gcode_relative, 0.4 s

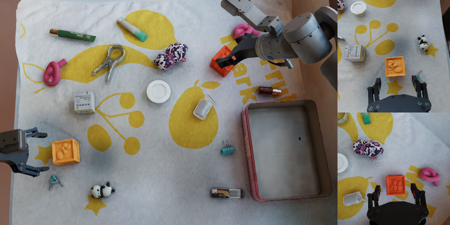R 512 -166 98, 33 35 -88, 74 -68 0, 72. L 257 286 83, 9 -64 -77, -99 -14 0, 72. Camera 154 9 846, 25 -3 -97, -1 -100 2

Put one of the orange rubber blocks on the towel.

T2 G91 G1 X4.0 Y-20.3 Z-21.8
